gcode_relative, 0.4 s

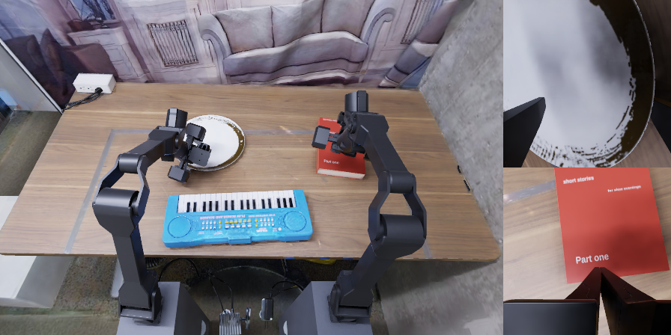R 426 -288 136, 44 -11 -89, -28 -96 -2, 0. L 467 176 35, 44 -19 -88, -81 34 -48, 84. Camera -114 10 822, 56 -3 -83, -1 -100 3

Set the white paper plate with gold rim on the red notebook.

T1 G91 G1 X0.0 Y0.0 Z0.0 A0.0 B0.0 C0.0 S0.5
T2 G91 G1 X6.3 Y-3.2 Z0.0 A0.0 B0.0 C0.0 S85.8
